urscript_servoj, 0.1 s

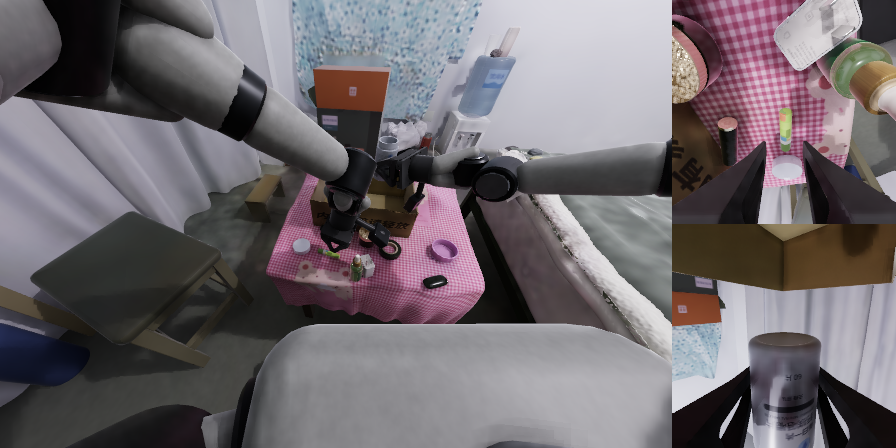R joints -82 59 -93 -109 -100 15 -1, 531 -57 202, 71 66 -26, -68 73 0, 50. L joints -107 24 -108 -110 37 43 -41, 387 62 57, 7 16 -98, -94 33 -1, 33. Torso joints 160. Base. Camera 65 59 461, 70 1 -72, 0 -100 -1
servoj([-1.4281, 1.0296, -1.6260, -1.9099, -1.7517, 0.2636, -0.0097]) # right
rq_move(114) # right
servoj([-1.8652, 0.4234, -1.8787, -1.9150, 0.6451, 0.7503, -0.7230]) # left
rq_move(161) # left
set_torso([0.160])
set_base([0.000, 0.000, 0.0000])

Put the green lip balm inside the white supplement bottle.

rq_move(229) # right
servoj([-1.8209, 0.3949, -1.8810, -1.8983, 0.6471, 0.7673, -0.6847]) # left
rq_move(164) # left
set_base([0.000, 0.000, -0.0003])
